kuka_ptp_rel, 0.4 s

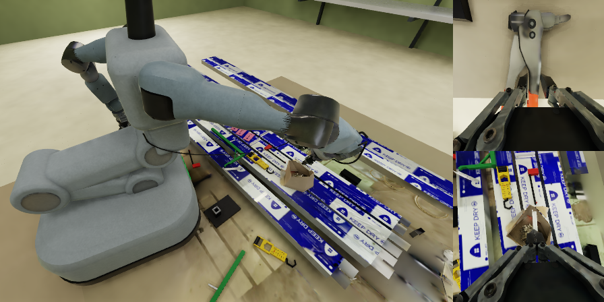R joints 19 54 -93 52 43 13 -52, 574 -220 219, 3 44 -90, 99 13 10, 0. L joints 132 -54 -47 -66 45 -23 15, -221 572 21, 0 0 -100, -97 -24 -1, 25. Camera -43 -671 973, 29 64 -71, 91 -41 0

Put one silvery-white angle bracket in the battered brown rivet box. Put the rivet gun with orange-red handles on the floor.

R: PTP_REL {A1 -0.27, A2 0.13, A3 0.09, A4 -0.19, A5 -0.07, A6 0.03, A7 0.06}
R: GRIP(0.0)
L: PTP_REL {A1 -0.10, A2 0.06, A3 0.05, A4 0.10, A5 -0.01, A6 -0.03, A7 0.01}
L: GRIP(0.0)
